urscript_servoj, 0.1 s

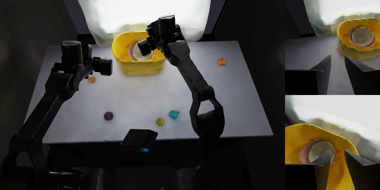R joints 17 126 118 -24 0 -13, 599 -63 231, 81 25 -53, 40 -89 19, 24. L joints -8 89 75 -21 0 0, 459 190 244, 82 -10 -57, -13 -99 -1, 24. Camera 7 -20 800, 46 2 -89, 1 -100 -1
servoj([0.2992, 2.1906, 2.0599, -0.4273, 0.0052, -0.2310]) # right
rq_move(183) # right
servoj([-0.1361, 1.5454, 1.3113, -0.3718, -0.0075, 0.0041]) # left
rq_move(185) # left

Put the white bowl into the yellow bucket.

halt
